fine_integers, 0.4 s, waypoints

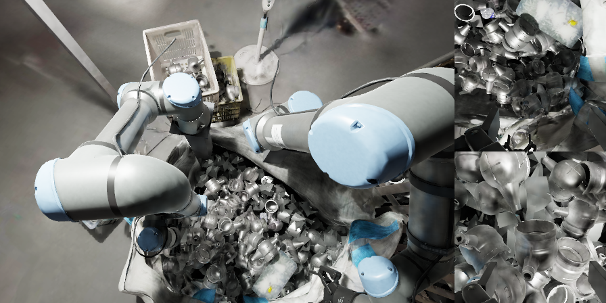R 484 -180 481, 2 16 -99, -99 -16 -5, 88. L 542 309 728, 1 -43 -90, 100 1 0, 88. Camera 368 6 1542, -28 -5 -96, -16 99 0
48367,-17961,48078,-22891,19439,1323,8760,54182,30938,72781,19603,19801,-4427,8760

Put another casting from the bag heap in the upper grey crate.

48436,-17451,45180,-22881,19420,1335,8760,54161,30921,72783,19601,19815,-4415,8743
